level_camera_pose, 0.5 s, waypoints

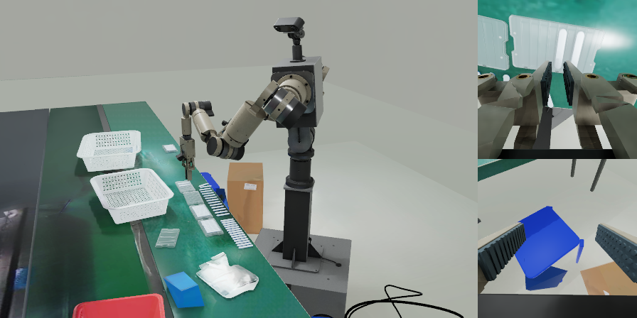R -134 818 2615, -72 65 22, 30 1 95, 76. L -226 783 1912, 0 100 0, -47 0 88, 14. Base. Head 50 48. Camera 832, 0 34 94, 100 0 0
R467705904428565522530501595076 L443696728500600500453500588014 B500500500 E500500

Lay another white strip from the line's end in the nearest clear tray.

L463701734500600500435500576015 E500499
